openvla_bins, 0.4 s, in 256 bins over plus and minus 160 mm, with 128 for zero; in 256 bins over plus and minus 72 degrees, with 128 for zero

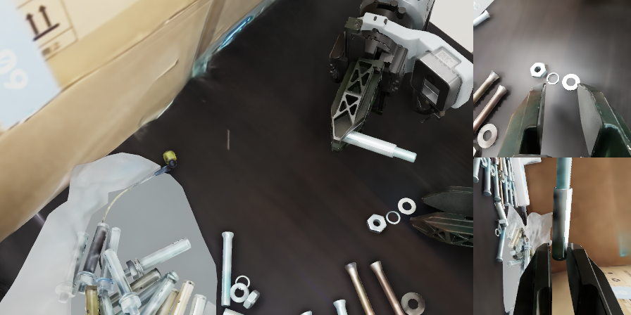R 85 -19 529, -40 82 -41, -14 -50 -86, 10. L 176 49 582, -75 -6 65, 56 -59 59, 25. Camera 562, 0 -46 -89

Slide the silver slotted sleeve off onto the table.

128 128 128 128 128 128 0 129 116 93 78 105 175 79
